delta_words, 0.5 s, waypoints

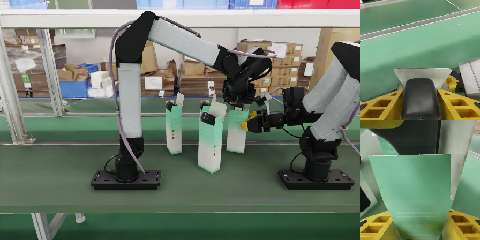R 236 301 788, -91 23 33, 34 1 94, 39. L 210 210 784, 27 52 81, 95 1 -32, 34. Camera 420, 0 35 94, 100 0 0

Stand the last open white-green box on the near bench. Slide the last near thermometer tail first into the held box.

R tipaway 0 close 1 L left 2 down 7 ccw 1 tipright 1 close 34
